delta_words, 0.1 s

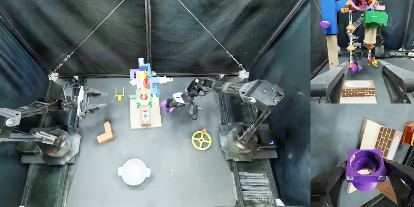R 90 970 428, -61 74 -29, -66 -68 -33, 56. L -219 801 394, 98 -19 5, 5 -5 -100, 48. Camera 1043, 1 90 43, 100 -2 0

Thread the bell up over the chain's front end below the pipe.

R right 8 tipaway 8 ccw 9 tipright 2 close 12 L right 0 open 1
